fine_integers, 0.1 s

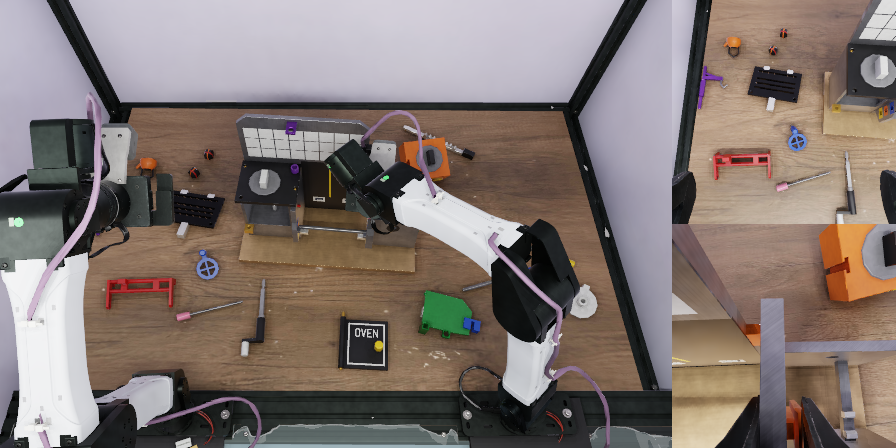R 390 -56 152, 62 -11 -78, -12 -99 4, 17. L 236 311 365, 64 -1 -77, 1 -100 2, 96. Camera -178 25 979, 51 -1 -86, 0 -100 1
38974,-5621,15209,28877,-1568,10181,1739,23559,31053,36507,29440,231,10623,9643

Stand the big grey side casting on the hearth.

38973,-6261,15676,29120,-1144,10421,0,23538,31043,36507,29436,227,10626,9641
